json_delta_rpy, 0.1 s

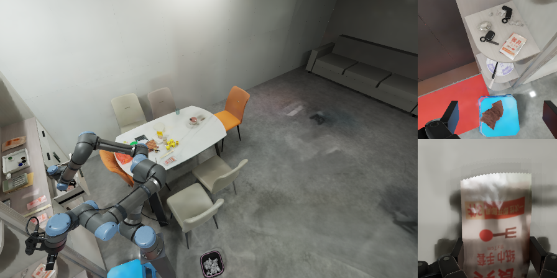R 711 -489 -172, -1 0 -100, -94 -34 1, 69. L 378 363 426, 50 1 -87, -2 -100 -2, 88. Camera -242 836 1470, -21 -68 -70, -96 29 0

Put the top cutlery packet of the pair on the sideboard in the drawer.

{"right": {"position": {"x": 0.0, "y": -0.1, "z": -2.4}, "rotation": {"roll": -0.1, "pitch": -0.3, "yaw": 0.1}, "grip": 1.00}}
